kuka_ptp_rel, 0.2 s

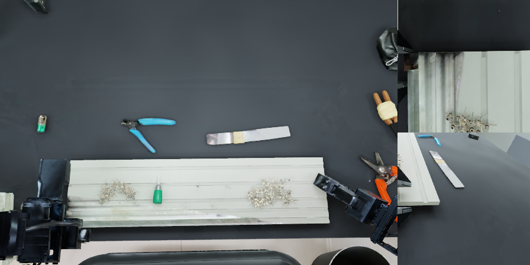R joints 27 -14 -32 -112 -43 70 36, 291 -297 27, 58 62 -53, 1 -65 -76, 26. L joints -28 72 -78 -129 123 23 64, 183 230 16, 0 -1 -100, 0 -100 1, 36. Camera 149 -4 863, 29 -3 -96, -1 -100 3

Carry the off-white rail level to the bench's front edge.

R: PTP_REL {A1 0.07, A2 0.19, A3 -0.07, A4 -0.08, A5 0.38, A6 -0.03, A7 0.34}
R: GRIP(25.6)
L: PTP_REL {A1 0.07, A2 0.12, A3 -0.06, A4 -0.26, A5 -0.50, A6 -0.07, A7 -0.09}
L: GRIP(39.8)
